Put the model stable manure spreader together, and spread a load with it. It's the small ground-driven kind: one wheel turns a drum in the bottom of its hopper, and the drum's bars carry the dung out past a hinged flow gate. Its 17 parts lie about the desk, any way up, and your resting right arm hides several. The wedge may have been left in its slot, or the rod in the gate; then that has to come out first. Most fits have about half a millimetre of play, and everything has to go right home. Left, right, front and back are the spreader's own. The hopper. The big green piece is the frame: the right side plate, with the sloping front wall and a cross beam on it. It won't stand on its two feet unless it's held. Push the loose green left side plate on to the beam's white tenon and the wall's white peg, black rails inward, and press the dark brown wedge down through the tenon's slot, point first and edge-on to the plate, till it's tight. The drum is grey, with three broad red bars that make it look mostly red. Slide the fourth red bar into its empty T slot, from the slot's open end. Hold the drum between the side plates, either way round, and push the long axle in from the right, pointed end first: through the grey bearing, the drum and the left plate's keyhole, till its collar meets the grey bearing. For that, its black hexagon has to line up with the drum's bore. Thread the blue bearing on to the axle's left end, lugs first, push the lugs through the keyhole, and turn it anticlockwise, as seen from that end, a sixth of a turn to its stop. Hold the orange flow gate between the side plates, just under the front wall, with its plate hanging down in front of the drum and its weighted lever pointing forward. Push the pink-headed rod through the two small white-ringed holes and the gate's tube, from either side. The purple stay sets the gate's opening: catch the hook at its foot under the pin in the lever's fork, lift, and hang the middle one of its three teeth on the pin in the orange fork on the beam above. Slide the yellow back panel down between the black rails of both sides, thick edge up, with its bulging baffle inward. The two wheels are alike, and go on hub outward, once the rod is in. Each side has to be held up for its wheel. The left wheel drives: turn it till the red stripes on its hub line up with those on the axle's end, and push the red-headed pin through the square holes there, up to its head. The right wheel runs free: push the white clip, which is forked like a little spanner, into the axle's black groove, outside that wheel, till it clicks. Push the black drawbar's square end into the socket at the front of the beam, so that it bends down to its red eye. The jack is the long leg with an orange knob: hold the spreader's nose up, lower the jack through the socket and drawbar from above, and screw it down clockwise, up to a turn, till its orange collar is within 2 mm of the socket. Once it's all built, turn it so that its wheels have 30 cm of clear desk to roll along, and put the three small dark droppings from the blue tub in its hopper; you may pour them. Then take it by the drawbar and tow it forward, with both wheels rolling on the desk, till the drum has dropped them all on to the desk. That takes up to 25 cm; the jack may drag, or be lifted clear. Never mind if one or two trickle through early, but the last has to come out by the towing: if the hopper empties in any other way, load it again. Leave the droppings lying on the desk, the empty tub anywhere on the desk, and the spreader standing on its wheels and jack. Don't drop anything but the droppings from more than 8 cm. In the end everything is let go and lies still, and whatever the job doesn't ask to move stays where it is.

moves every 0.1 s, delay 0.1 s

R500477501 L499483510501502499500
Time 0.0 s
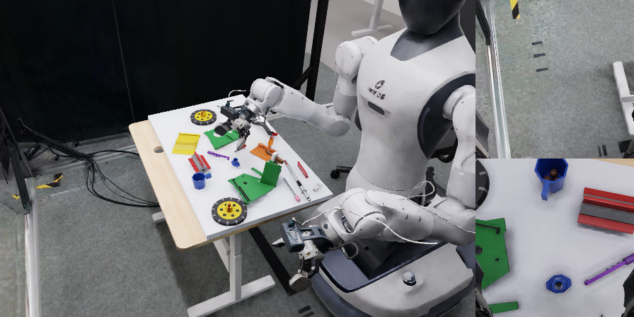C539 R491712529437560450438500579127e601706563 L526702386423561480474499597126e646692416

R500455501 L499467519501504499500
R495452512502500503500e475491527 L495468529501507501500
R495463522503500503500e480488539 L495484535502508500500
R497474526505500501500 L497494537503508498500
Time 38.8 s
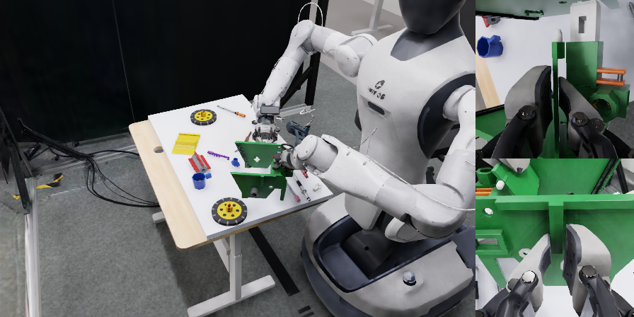C539 R527705510489515402401500511010e575643616 L536702491464567564587548498004e614659394

R498498499
hold
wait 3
R500500499
R500500498
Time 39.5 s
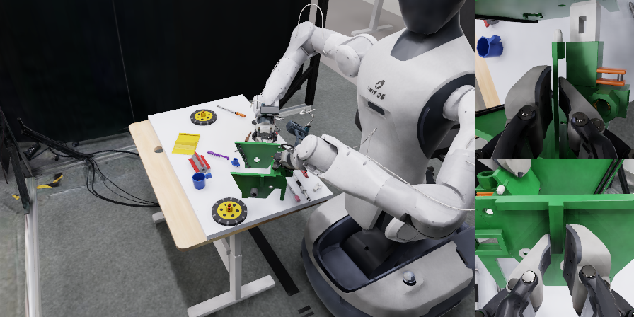C539 R527705509490514402401500510010e575645616 L536702491464567564587548498004e614659394

R500500497
R500500497
R500500496
R500500495
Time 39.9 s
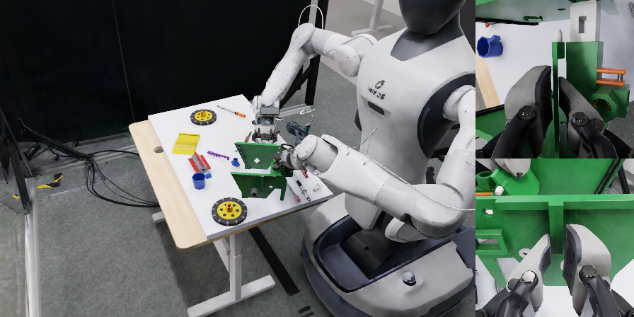C539 R526705508490514402401500510010e576647616 L536702491464567564587548498004e614659394

R499500494
R499500493
R500500495
hold
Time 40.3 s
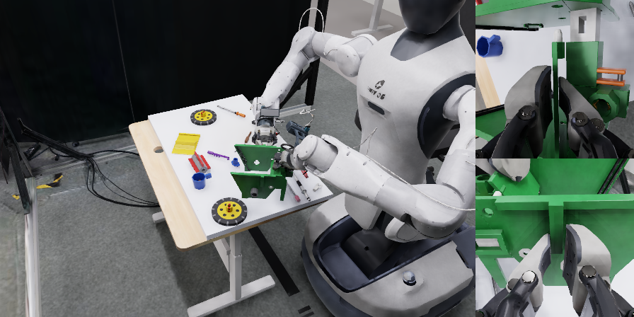C539 R526705506490514402401500510010e577650616 L536702490464568564587548498004e614659394

hold
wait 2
R499500496
R499501492
R499501491
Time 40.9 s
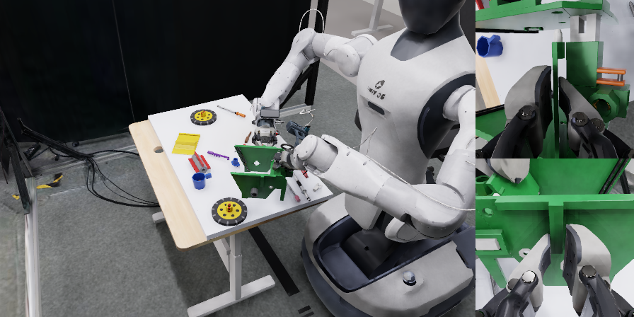C539 R526705505490514402401500510010e577652616 L536702490464568564587548498004e614659394

R499501493
R500500494
R500501494
R500501494
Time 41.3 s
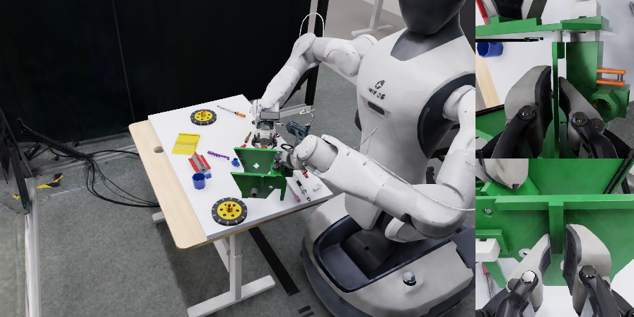C539 R526706502490514402401499510010e578656615 L536702491464567564587548498004e614659394

R500501494501501500491
R500501497
hold
hold
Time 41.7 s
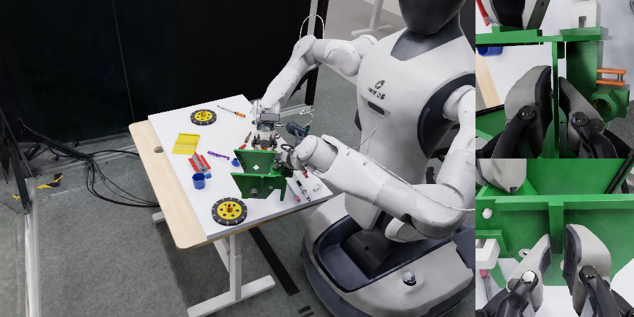C539 R525706500489515402401499511010e578658614 L536702490464568564587548498004e614659394

hold
R501500499499499499514
R500500499499499500508
R500500500500500500505
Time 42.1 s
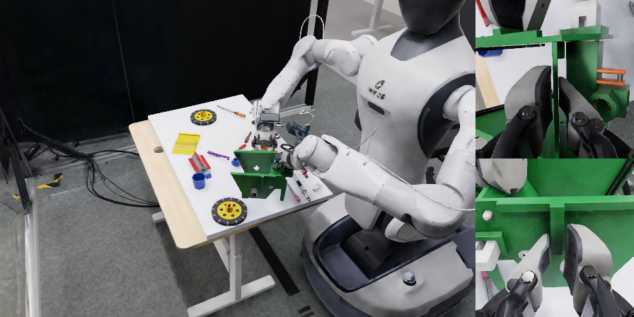C539 R525706500489515402401499511015e578658614 L536702490464568564587548498004e614659394

hold
hold
hold
hold
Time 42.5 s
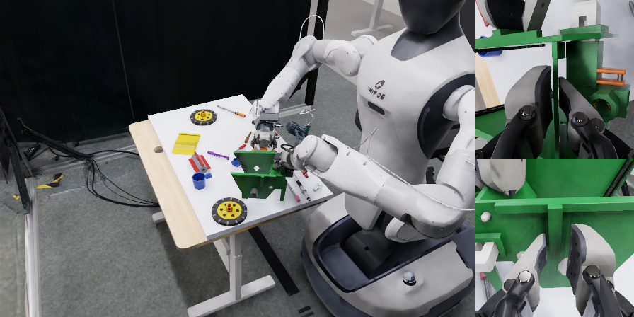C539 R525706500489514402401499511017e578657614 L536702490464568564587548498004e614659394

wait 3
R501498515
R502496530
R499499526
R491499523504505498500 L493499512497500500498
R481493526506510497500 L487497525494500501498e473492520
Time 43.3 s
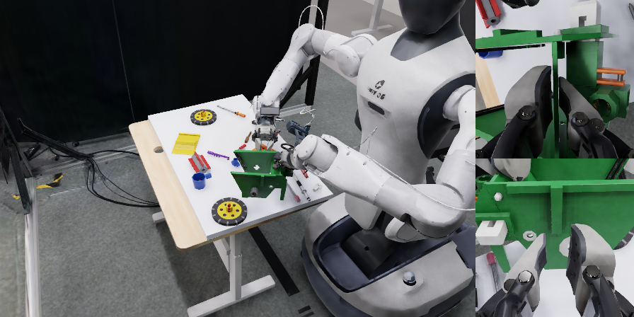C539 R525704509488514402401500512017e575645616 L535702491464568564588548498004e613659395

R485495523507508498500 L487495528495501501498e472490521
R485496522507509498500 L488505525494500501498
R480493525506511497500 L487515526493499500498
R481491522506509498500 L491515526494500500498
